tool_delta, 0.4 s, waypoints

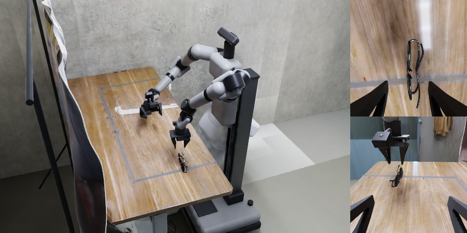R -124 1103 1623, 35 0 -94, -94 0 -35, 89. L 25 1146 1392, -1 100 -1, 98 1 20, 48. Camera 1252, 0 56 83, 100 0 0

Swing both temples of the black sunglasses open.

R500500500 L503502519500500500472
